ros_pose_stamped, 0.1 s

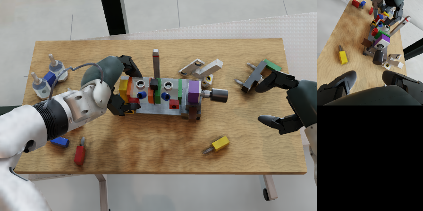R 315 -171 204, 24 78 -58, 87 10 49, 42, tips -28 53 125, -26 102 122, -53 37 50. L 365 68 166, -3 -72 -70, 100 -4 1, 53, tips 22 49 121, 24 111 119, 49 35 46. Camera 1 3 803, 46 3 -89, 1 -100 -3
right_pose: {position: {x: 0.3152, y: -0.1705, z: 0.2041}, orientation: {x: -0.509, y: -0.730, z: -0.434, w: 0.141}}
right_gripper: {position: 0.0421}
right_thumb: {thumb_x: -0.0275, thumb_y: 0.0527, thumb_z: 0.1248}
right_index: {index_x: -0.0263, index_y: 0.1020, index_z: 0.1224}
right_middle: {middle_x: -0.0525, middle_y: 0.0370, middle_z: 0.0502}
left_pose: {position: {x: 0.3651, y: 0.0675, z: 0.1661}, orientation: {x: 0.666, y: 0.636, z: -0.279, w: 0.272}}
left_gripper: {position: 0.0529}
left_thumb: {thumb_x: 0.0222, thumb_y: 0.0494, thumb_z: 0.1209}
left_index: {index_x: 0.0241, index_y: 0.1111, index_z: 0.1186}
left_middle: {middle_x: 0.0491, middle_y: 0.0347, middle_z: 0.0465}

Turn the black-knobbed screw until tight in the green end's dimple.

right_pose: {position: {x: 0.3321, y: -0.1417, z: 0.1822}, orientation: {x: -0.472, y: -0.708, z: -0.522, w: 0.058}}
right_gripper: {position: 0.0388}
right_thumb: {thumb_x: -0.0276, thumb_y: 0.0519, thumb_z: 0.1249}
left_pose: {position: {x: 0.3650, y: 0.0676, z: 0.1663}, orientation: {x: 0.666, y: 0.636, z: -0.279, w: 0.272}}
left_gripper: {position: 0.0082}
left_thumb: {thumb_x: 0.0222, thumb_y: 0.0494, thumb_z: 0.1208}
left_index: {index_x: 0.0241, index_y: 0.1113, index_z: 0.1186}
